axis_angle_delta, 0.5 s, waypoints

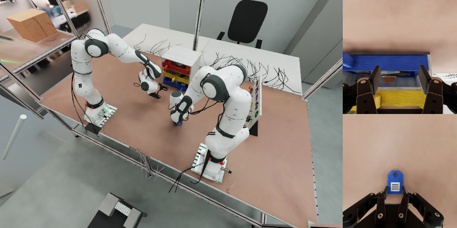R 159 -147 18, -1 -1 -100, -85 -53 1, 48. L 441 103 92, 76 -4 -65, 5 100 0, 60. Camera -466 -403 1069, 53 25 -81, 43 -90 0

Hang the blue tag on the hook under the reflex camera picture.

right position: 0.0 0.0 3.9; rotation: 0.25 -0.40 0.88 1.0; gripper: 0.8
left position: 0.0 0.0 0.1; rotation: -0.29 -0.78 -0.55 0.3
